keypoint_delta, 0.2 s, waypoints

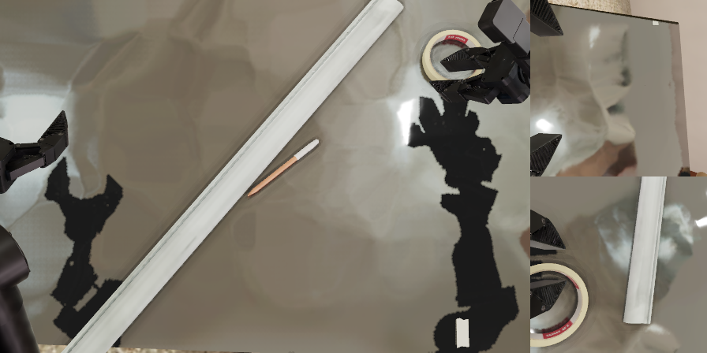R 292 1004 418, -50 82 28, 50 1 86, 36. L -329 881 327, 22 58 79, 96 0 -27, 103. Camera 1039, 0 97 24, 100 0 0

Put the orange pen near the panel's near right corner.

R477463497505504472487504481
